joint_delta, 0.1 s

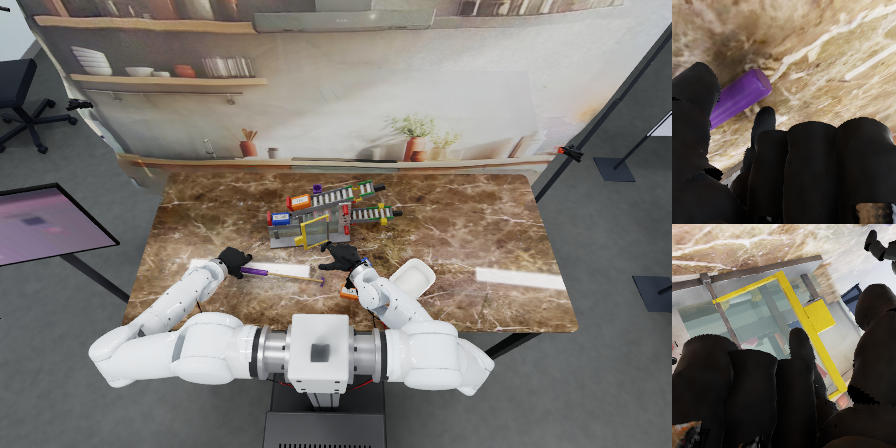R joints -87 -55 44 -108 -35 11 -6, 387 19 135, 2 94 -34, -100 4 4, 47, tips -4 -111 212, 8 -175 198, -24 -127 100, -12 -128 91, 9 -120 81. L joints 94 -25 -58 -93 55 -4 3, 397 332 17, -2 -18 -98, 99 -11 0, 41, tips -32 118 205, -19 165 198, -28 125 101, -16 123 93, 2 118 87. Camera -164 -33 1264, 53 1 -85, 3 -100 0

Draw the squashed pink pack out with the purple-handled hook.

R500500500500500500500503t500500500i500500500 L495487507515510497505503t501501500i500499500l500500500
